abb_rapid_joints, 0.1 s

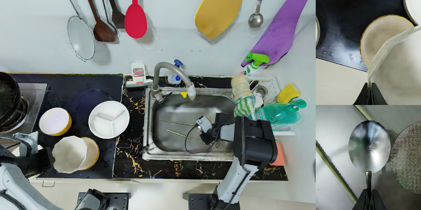R joints -10 123 45 3 -13 -47, 334 -251 59, 29 18 -94, 62 -78 4, 6. L joints 57 71 70 -83 14 36, 144 380 367, 26 -3 -97, 34 -93 12, 4. Camera 63 14 1003, 43 -1 -90, 1 -100 1
T_ROB_R: MoveAbsJ [-10.3,123.0,44.5,3.3,-13.1,-47.5], vmax, fine, tool0;
T_ROB_R: g_MoveTo 5.5;
T_ROB_L: MoveAbsJ [57.3,70.7,70.2,-83.1,13.6,36.0], vmax, fine, tool0;
T_ROB_L: g_MoveTo 3.6;

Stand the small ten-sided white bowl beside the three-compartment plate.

T_ROB_R: g_MoveTo 0.0;
T_ROB_L: MoveAbsJ [39.9,61.4,58.6,-80.1,13.7,23.6], vmax, fine, tool0;
T_ROB_L: g_MoveTo 0.0;
